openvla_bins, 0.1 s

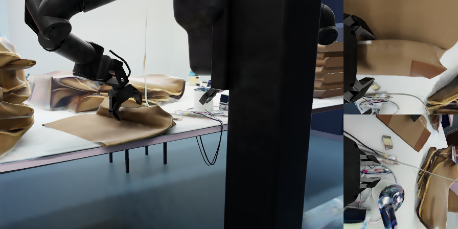R 144 -62 1436, -58 67 47, 49 -17 85, 36. L -158 2 1269, 30 83 48, 63 -55 55, 106. Camera 284, 0 -98 -19

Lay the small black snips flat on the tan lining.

126 134 131 128 128 128 85 127 120 123 127 128 127 255
